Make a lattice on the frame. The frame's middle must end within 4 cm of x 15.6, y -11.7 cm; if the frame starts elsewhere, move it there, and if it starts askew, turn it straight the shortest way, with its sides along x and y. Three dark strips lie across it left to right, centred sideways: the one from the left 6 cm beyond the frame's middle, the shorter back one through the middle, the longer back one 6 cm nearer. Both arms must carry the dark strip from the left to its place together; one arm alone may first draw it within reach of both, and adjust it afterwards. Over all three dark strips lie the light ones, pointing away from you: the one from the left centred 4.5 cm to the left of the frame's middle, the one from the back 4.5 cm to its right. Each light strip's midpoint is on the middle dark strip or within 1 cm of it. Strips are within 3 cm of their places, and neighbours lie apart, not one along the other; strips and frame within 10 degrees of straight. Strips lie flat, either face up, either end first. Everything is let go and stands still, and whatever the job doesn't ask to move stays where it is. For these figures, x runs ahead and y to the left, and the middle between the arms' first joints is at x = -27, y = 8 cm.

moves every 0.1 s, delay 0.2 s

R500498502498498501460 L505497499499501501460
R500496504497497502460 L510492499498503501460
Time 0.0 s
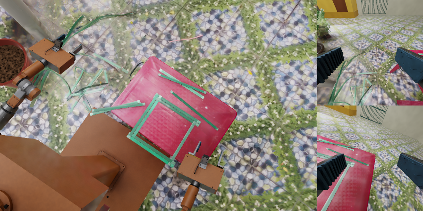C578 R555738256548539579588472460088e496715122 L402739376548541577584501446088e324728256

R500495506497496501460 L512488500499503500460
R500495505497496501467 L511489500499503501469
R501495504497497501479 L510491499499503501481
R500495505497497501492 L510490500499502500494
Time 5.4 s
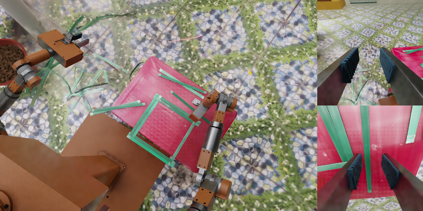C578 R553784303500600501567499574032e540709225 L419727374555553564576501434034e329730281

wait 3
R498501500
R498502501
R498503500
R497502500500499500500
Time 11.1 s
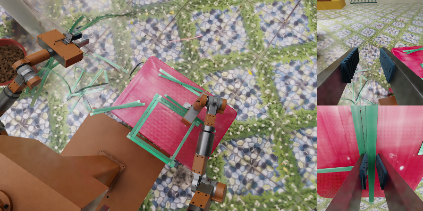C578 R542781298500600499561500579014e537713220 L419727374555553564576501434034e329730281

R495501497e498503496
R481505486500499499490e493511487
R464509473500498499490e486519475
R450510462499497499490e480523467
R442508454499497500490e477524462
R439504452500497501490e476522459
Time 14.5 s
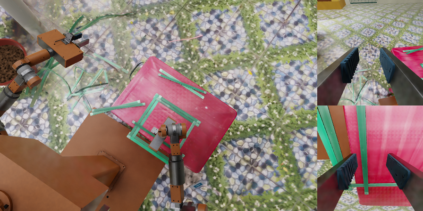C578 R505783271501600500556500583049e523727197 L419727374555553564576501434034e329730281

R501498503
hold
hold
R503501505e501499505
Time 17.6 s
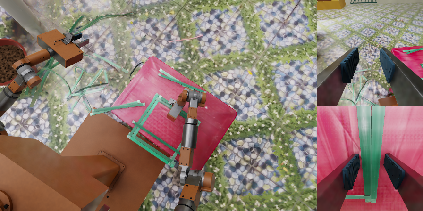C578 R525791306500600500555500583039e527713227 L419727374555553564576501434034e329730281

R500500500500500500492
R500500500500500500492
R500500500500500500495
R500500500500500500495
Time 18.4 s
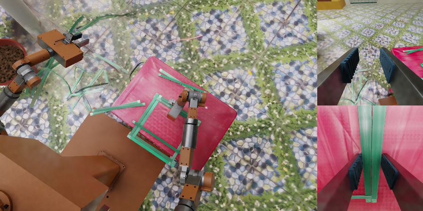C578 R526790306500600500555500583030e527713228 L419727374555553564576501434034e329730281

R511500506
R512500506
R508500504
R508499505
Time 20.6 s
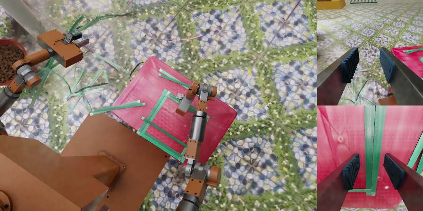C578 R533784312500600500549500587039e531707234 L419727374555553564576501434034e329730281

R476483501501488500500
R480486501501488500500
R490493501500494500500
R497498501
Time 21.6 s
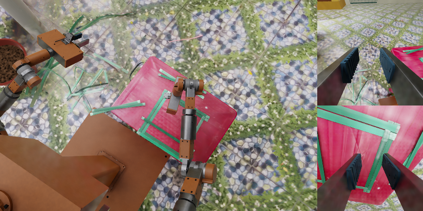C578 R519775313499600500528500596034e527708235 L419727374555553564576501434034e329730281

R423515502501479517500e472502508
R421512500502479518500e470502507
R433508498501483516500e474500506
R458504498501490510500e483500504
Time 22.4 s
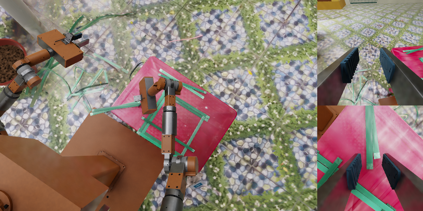C578 R477783314466594496488500599034e512708239 L419727374555553564576501434034e329730281

hold
R501505499500499500500
R501509498500498500500
R501508498
R500507499
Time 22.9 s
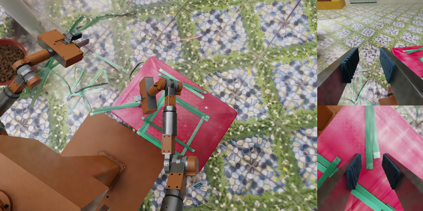C578 R477784314467594496487500599034e512708239 L419727374555553564576501434034e329730281

R500508499
R500507500
R500505500
R499505500
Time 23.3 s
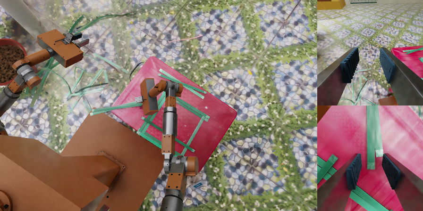C578 R478787313467594496487500599034e512709239 L419727374555553564576501434034e329730281

R500505500
R500502500500499500495
R499500500500499500495
R499500500500500500492
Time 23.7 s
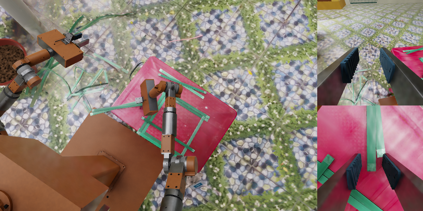C578 R478789313467594495487500599033e511709239 L419727374555553564576501434034e329730281

R500500500500500500492
R500500500500500500492
R500500500500500500492
R500500500500500500492
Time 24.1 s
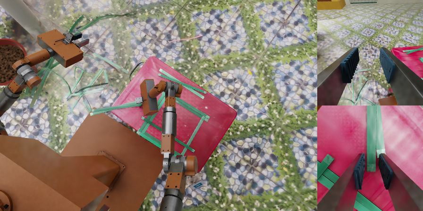C578 R478789313467594495486500599021e511708239 L419727374555553564576501434034e329730281

R500500500500500500493
R500500500500500500494
R500500499500500500495
R500500500500500500495
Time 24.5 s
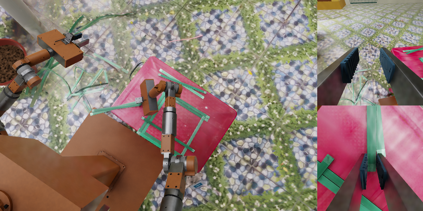C578 R478789313467594495486500599013e511708239 L419727374555553564576501434034e329730281

R500493500500500500506
R500486500
R500488501
R500492500
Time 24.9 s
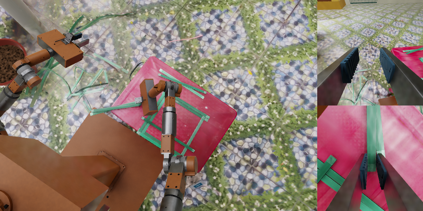C578 R478787313467594495486500599014e511709239 L419727374555553564576501434034e329730281

R500497500
hold
hold
hold
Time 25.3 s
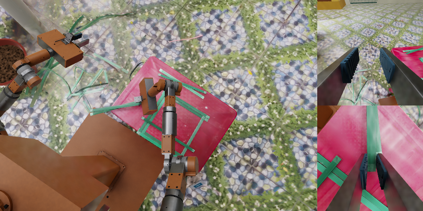C578 R477784313467594495486500599014e512709239 L419727374555553564576501434034e329730281

L506515487497504504500e499500501
L517552453490514514500e497500497
L523588411484525525500e496501491
L516601379482533530500e495501486
L501591367482536529500e494500484
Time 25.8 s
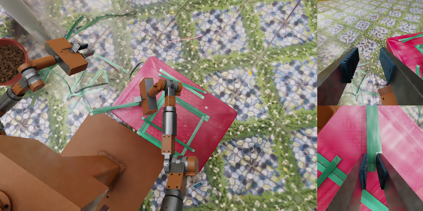C578 R477785313467594495486500599014e512709239 L424742360555567550564505423034e329730281

L487568382485532524500e495500486
L486537425492521514500e496500491
L494512473497508505500e498500497
L499503495
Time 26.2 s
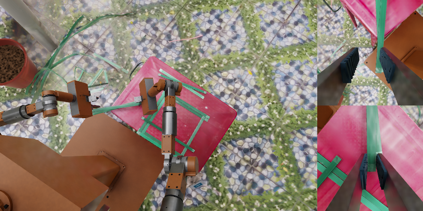C578 R477785313467594495486500599014e512709239 L423777308536593507518501402034e327730275

hold
hold
hold
L499505502
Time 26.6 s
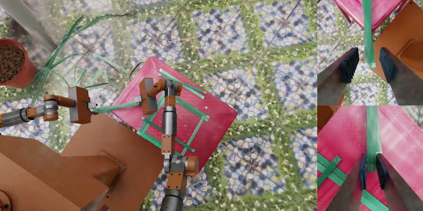C578 R477785313467594495486500599014e512709239 L422779304534594504514499401034e326730274

L499510503
L499512501
L499512500
L500511500
L500509500
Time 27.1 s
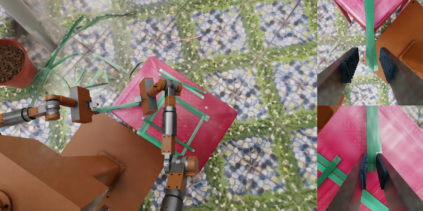C578 R477785313467594495486500599014e512709239 L422783305534594505514500401034e326730275

L499505500500500500495
L499502500500500500495
L500500500500500500492
L500500500500500500492
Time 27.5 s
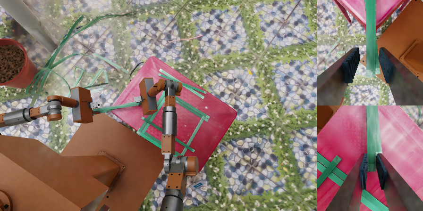C578 R477785313467594495486500599014e512709239 L423785306534594505514500401031e325730275

L500500500500500500492
L500500500500500500492
L500500500500500500492
L500500500500500500493
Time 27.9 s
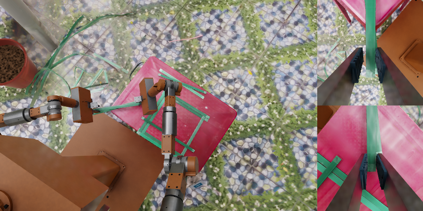C578 R477785313467594495486500599014e512709239 L423786306534594505514500401018e325730275

L500500500500500500494
L500500500500500500495
L500500500500500500495
L500500500500500500506
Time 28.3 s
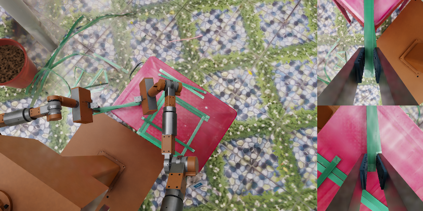C578 R477785313467594495486500599014e512709239 L423786305534594505514500401013e325730275

R508495497500501500500 L507495501500502500500
R514489494500503500500 L514489502500503500500
R525484492500506500500 L523483503500506500500
R532480489500508500500 L530479504500508500500
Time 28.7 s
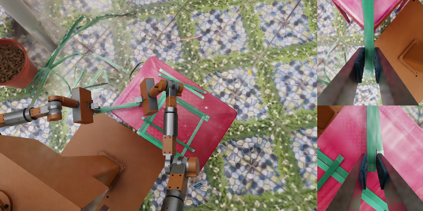C578 R479783312467594495487500599014e514709237 L424784305534594503512499401013e327730276

R534479489500509500500 L533477505501508500500
R534479489500508500500 L533476505501508499500
R527483491500507500500 L527481505501507499500
R520488493500505500500 L520486504501505500500
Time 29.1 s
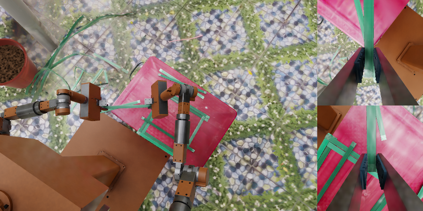C578 R492774307466594499498501600014e523712231 L436776306534594500502499400013e340732284

R510494496 L510493502
R503499499 L503498501
hold
hold
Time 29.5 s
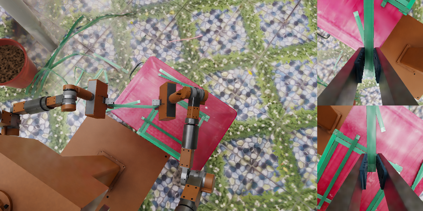C578 R498769305466594501504500600014e528713227 L443771307534594499496500400013e349731289

R506501498500502500500 L505501501500502500500
R511502496500503500500 L511501501500503500500
R513502495500504499500 L513501501500504500500
R512502495500504499500 L512501502500503500500
R512502495500503500500 L512502502500503500500
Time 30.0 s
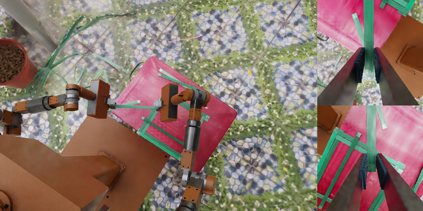C578 R501770303466594502507501600014e529714225 L446771307534594497493499400014e351731290

R513503495500503500500 L513502502500503500500
R513503495500504500500 L513502502500504500500
R512503495500503500500 L512502502500503500500
R512503495500503500500 L512502502501503500500
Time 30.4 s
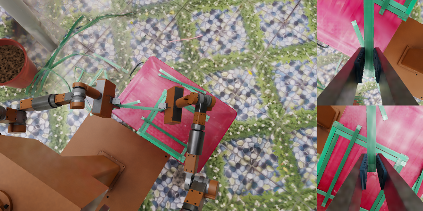C578 R506771301466594504512500599013e531715222 L452772308534594495488499401014e355730292

R513503495500503500500 L513503501500504500500
R513504495500503500500 L514503502500504500500
R512503496500503500500 L512502502501503500500
R512503495500503500500 L512502501500503500500
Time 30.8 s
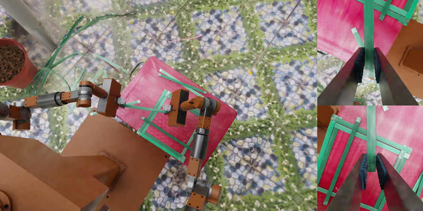C578 R512772299466594505516500599013e534716218 L457774308534594494483499401014e360729295

R512503495500504500500 L513503501500503500500
R512504495500504500500 L513503502501504500500
R512504495500503500500 L513502502500503500500
R512503495499503500500 L513502502500503500500e512497500
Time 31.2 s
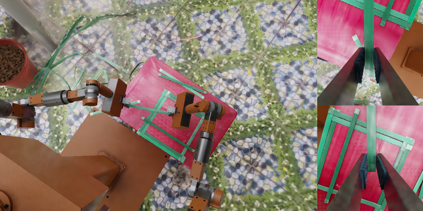C578 R517773297466594507521500598013e536716215 L463775309533594492479499402014e365728297

R512503495500503500500 L513503502500503500500
R512504495500503500500 L513503501500504500500
R512504494499503500500 L513503501500504500500
R511503496500503500500 L513503502500503500500
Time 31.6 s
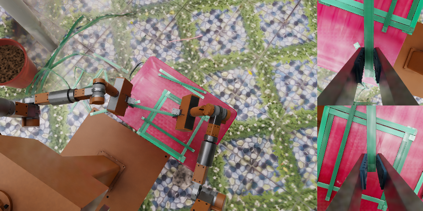C578 R522775295467594508526500597013e538717212 L468776309533594491474499403014e370726298

R512504496500503500500 L513503502501503500500
R512504495500503500500 L513503501501504500500
R511504495500504500500 L513503501500504500500
R511504495500504500500 L513503502500503500500
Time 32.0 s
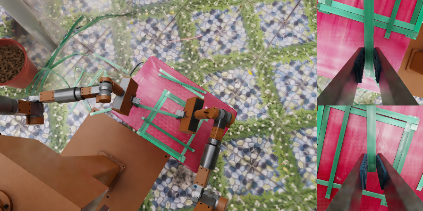C578 R527776293467594510530500595013e539717209 L474778310532594489470500405014e375724300

R512504495500503500500 L513503502500503500500
R512504495500503500500 L513503501500503500500
R511504495500503499500 L513503501500503500500
R506503497 L508501501
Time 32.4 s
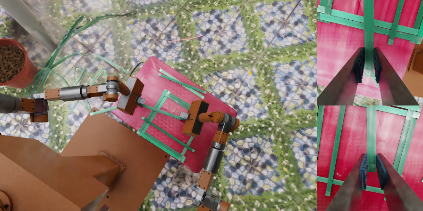C578 R531778291468594512535500594013e541718206 L480779310532594488465499406014e380722302

R507503497500502500500 L508501501500502500500
R510503496500503500500 L512503501500504500500
R511504495500503500500 L513504502501504500500
R511504495500503500500 L513503502501503500500
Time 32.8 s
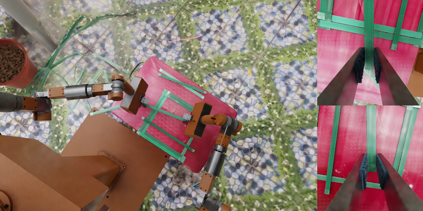C578 R535779290469594513538500593013e542718204 L484781310531594486462499408014e384720303

R507503497 L508501501
R507503497500502500500 L508502501500502500500
R510504496500503500500 L512504500500503499500
R511504496500503500500 L513503501500504500500
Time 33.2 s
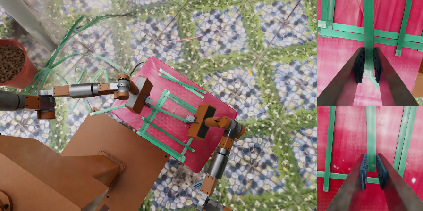C578 R539781288469594514541500591013e543718202 L488782311531594486459499409014e389717304

R510504496500503500500 L513503502500504500500
R507503497 L508501502
R507503497500502500500 L508502500500502500500
R509504496500503500500 L512504500500503500500
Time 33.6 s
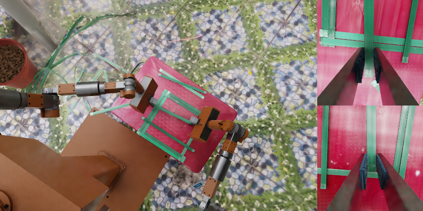C578 R543782286470594516545500589013e544718200 L493783311530594484455499411014e395714305

R511504495499503500500 L513503501501504500500
R511504495499503500500 L513503502501504500500
R507503497 L508501502
R507502498500502500500 L508501501500503500500
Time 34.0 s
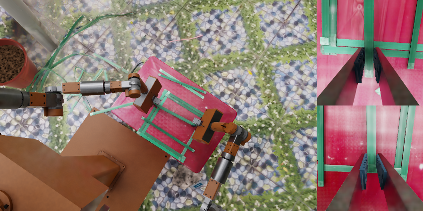C578 R547784285470594516548500588013e545718198 L498785311530594483452499412014e400710306

R509504496500504500500 L512504500500504500500
R510505495500503500500 L513504501500503500500
R510505495500503500500 L513503501500503500500
R507503497 L509501501
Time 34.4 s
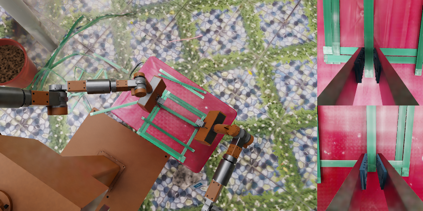C578 R550785283471594517552500586013e546718197 L503786311529594482448499414014e406705306

R503504499 L504503501
R501507500 L501507500
R500505500500500500515 L500504500500501500514
R500501500500501500515 L500501500500501500514
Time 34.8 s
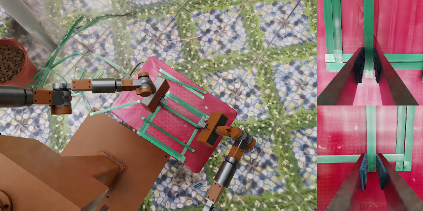C578 R553787282471594518553500585013e546718196 L506788312529594481446500416014e410701306

R500500500500501500508 L500500500500500500508
hold
hold
hold
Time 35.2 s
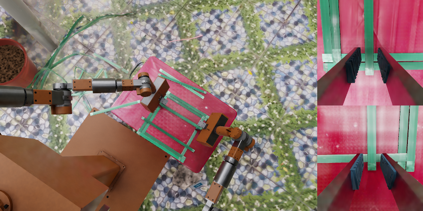C578 R553788282471594518553500585028e546718196 L506789312528594481446499416027e410701306

R500494500 L500494500
R500488500 L500488500
R497483513 L489483507
R494480525 L478480513e472515518
R493478530 L475482516e471513520
R493478530500501500500 L475482517
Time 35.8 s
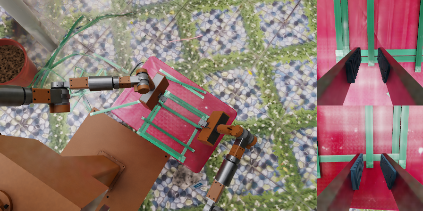C578 R553783285472594518554500584028e547717198 L503781314529594481446500416027e407703309

R494482525 L479483514
R495485521 L483486512
R497492511 L491494507
R499497504 L498500502
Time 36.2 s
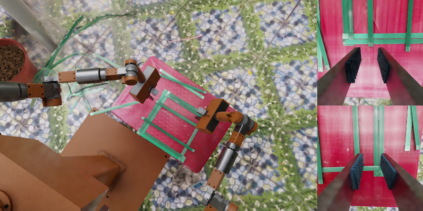C578 R550774297472594519555500584028e547713208 L494774321529594482445500416027e397707315

hold
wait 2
L492501506e493503503
L469504522498499501500e475508511
L441506543497498501500e453513519
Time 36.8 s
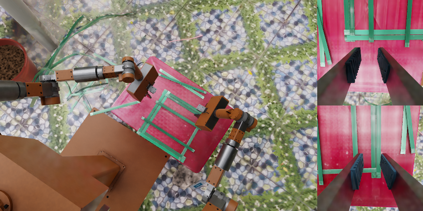C578 R549773299472594519555500584028e547713211 L492773322529594482446500416027e392709318

L419504558497498501500e435513524
L405497564e424509525
L401487563502499500500e421503523
L408480555504500499500e426497518
